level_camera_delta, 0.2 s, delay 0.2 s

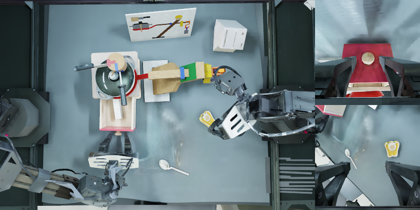R 180 659 -21, -42 89 -18, 73 45 51, 60. L -122 790 -69, -1 77 64, -100 -2 1, 41. Camera 848, 1 100 5, 100 -1 0

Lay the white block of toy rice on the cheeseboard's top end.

R500500500500500500501 L499446495484498499487
